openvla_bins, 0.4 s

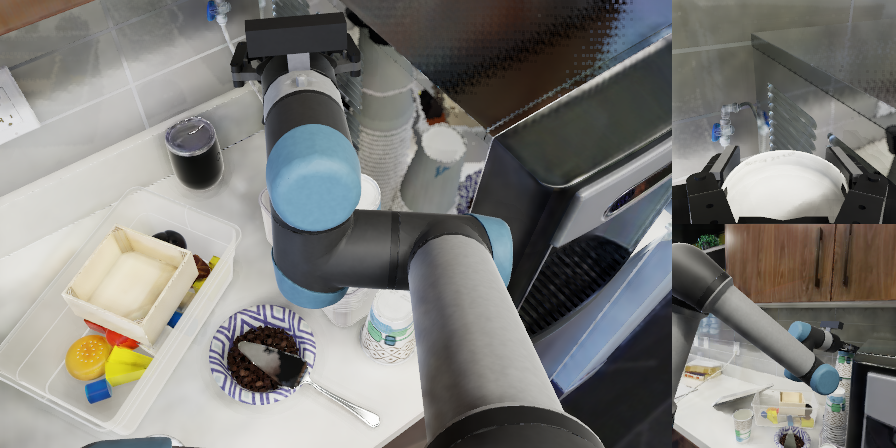R -51 -215 731, -12 -64 76, 99 -11 7, 52. Camera 895, 0 -56 -83

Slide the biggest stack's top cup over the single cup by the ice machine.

128 119 113 128 128 128 156
